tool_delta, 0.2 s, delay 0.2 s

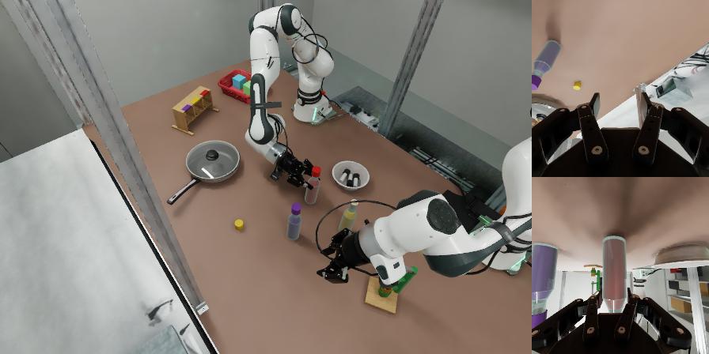R 197 983 805, 76 26 -59, 61 1 79, 51. L 152 781 365, -49 86 14, -29 -1 -96, 59. Camera 1100, 0 76 65, 100 0 0

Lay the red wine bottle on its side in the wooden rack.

R447505484499499502459 L500500501500500500499
